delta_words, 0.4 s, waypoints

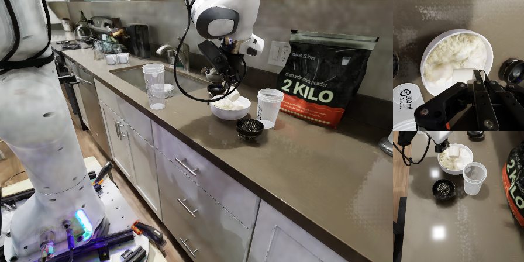R 114 267 795, -4 91 42, -45 -39 80, 3. Camera 415, 0 51 86, 100 0 0

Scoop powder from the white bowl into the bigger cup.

R down 2 away 7 tipnear 3 cw 3 close 3
